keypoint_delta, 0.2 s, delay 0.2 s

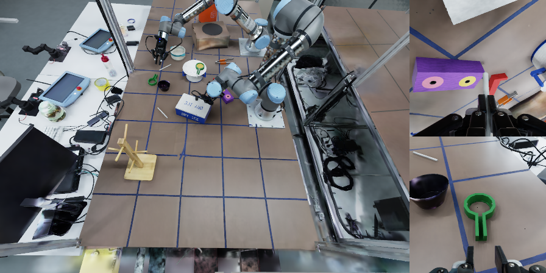R -314 941 1142, -20 62 -76, -97 0 26, 27. L 122 872 825, 14 71 69, -80 -33 50, 6. Camera 1014, 5 88 47, 100 -5 0

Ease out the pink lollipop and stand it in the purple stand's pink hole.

R500500500496500501504500499 L588536527500505494497489511
